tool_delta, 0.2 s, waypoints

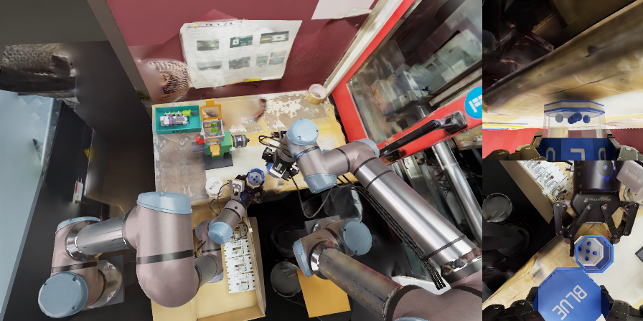R 217 827 271, 0 100 -1, -84 0 54, 68. L 154 944 261, 49 38 78, -85 0 53, 67. Camera 982, 9 94 34, 100 -10 0

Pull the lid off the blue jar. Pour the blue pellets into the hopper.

R476469485500500500459 L435504473502502487459
